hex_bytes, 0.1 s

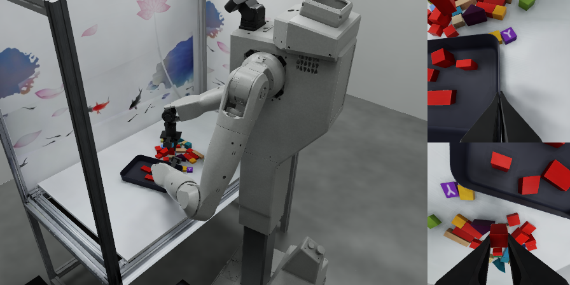R -216 1229 1736, 1 100 -1, -99 1 10, 28. L -196 1280 1536, 17 78 60, 91 12 -41, 3. Base. Camera 1311, 0 56 83, 100 0 0

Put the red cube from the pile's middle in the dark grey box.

87C84B8018007EA841CD1800800800800800800FFF800800800
